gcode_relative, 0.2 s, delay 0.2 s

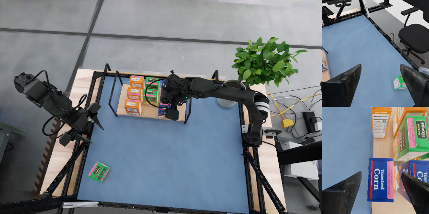R 99 15 186, 0 49 -87, 100 -4 -2, 60. L -108 282 321, -40 -68 -61, -86 51 -1, 60. Camera -269 26 1016, 39 2 -92, 7 -100 2

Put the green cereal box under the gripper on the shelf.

T1 G91 G1 X-1.7 Y-2.2 Z2.9 A0.0 B0.0 C0.0 S61.1
T2 G91 G1 X0.0 Y0.0 Z0.0 A0.0 B0.0 C0.0 S60.6
